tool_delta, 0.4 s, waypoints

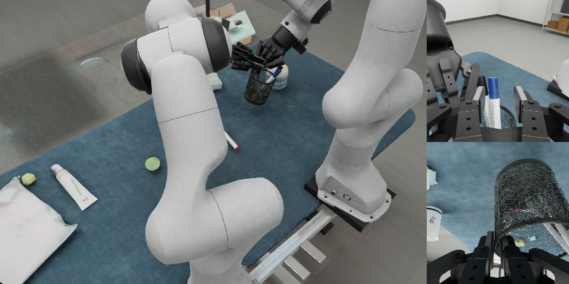R 154 800 1083, -65 68 -34, 52 8 -85, 7. L 147 744 1032, 94 31 -15, -13 -7 -99, 31. Camera 963, 0 74 68, 100 0 0

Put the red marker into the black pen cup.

R500500500500500499493 L499501467500501500499
